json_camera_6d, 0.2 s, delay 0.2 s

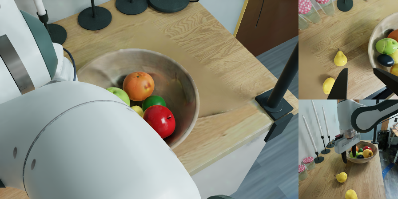R -237 32 734, 0 56 83, 100 -4 3, 79. Camera 785, 0 -56 -83
{"arm": {"position": [-0.237, 0.032, 0.734], "rotation": [-0.045, -0.825, 0.563, 0.999, -0.037, 0.026], "gripper": 0.079}}

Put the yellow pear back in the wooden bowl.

{"arm": {"position": [-0.316, 0.038, 0.761], "rotation": [-0.158, -0.814, 0.558, 0.987, -0.133, 0.086], "gripper": 0.080}}
